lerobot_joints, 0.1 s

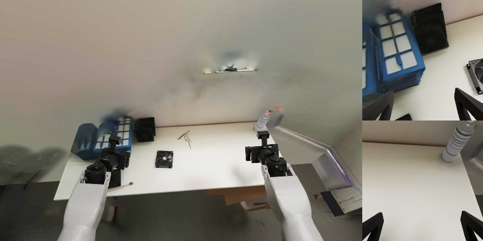R joints 6 -8 0 97 0 -41 -1, 589 -287 170, 77 -9 -63, 0 -99 14, 89. L joints -10 19 4 -99 5 35 15, 567 340 180, 78 -11 -61, -20 -98 -8, 70. Torso joints -135. Base. Camera 159 62 904, 63 1 -77, 0 -100 -1
{"right_j1.pos": 6.4, "right_j2.pos": -7.8, "right_j3.pos": -0.1, "right_j4.pos": 97.3, "right_j5.pos": 0.0, "right_j6.pos": -40.5, "right_j7.pos": -1.1, "right_grip.pos": 99, "left_j1.pos": -10.3, "left_j2.pos": 18.7, "left_j3.pos": 3.9, "left_j4.pos": -98.5, "left_j5.pos": 4.9, "left_j6.pos": 35.1, "left_j7.pos": 15.2, "left_grip.pos": 78, "t1.pos": -135.0, "forward.pos": 0.0, "left.pos": 0.0, "turn_left.pos": 0.0}

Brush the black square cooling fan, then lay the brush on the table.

{"right_j1.pos": 6.4, "right_j2.pos": -7.8, "right_j3.pos": -0.1, "right_j4.pos": 97.3, "right_j5.pos": 0.0, "right_j6.pos": -40.5, "right_j7.pos": -1.1, "right_grip.pos": 99, "left_j1.pos": -12.6, "left_j2.pos": 22.8, "left_j3.pos": 4.9, "left_j4.pos": -98.4, "left_j5.pos": 6.4, "left_j6.pos": 32.0, "left_j7.pos": 20.9, "left_grip.pos": 68, "t1.pos": -135.0, "forward.pos": 0.0, "left.pos": -0.1, "turn_left.pos": 0.0}
